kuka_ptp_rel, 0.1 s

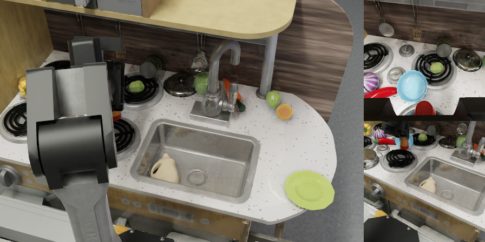R joints 25 95 53 6 12 7, 406 160 153, 80 16 -58, 20 -98 1, 28. Camera -256 -192 829, 68 20 -71, 28 -96 0

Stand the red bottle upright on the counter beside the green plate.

PTP_REL {A1 -0.06, A2 0.07, A3 0.12, A4 -0.35, A5 -0.18, A6 0.11}
GRIP(0.0)
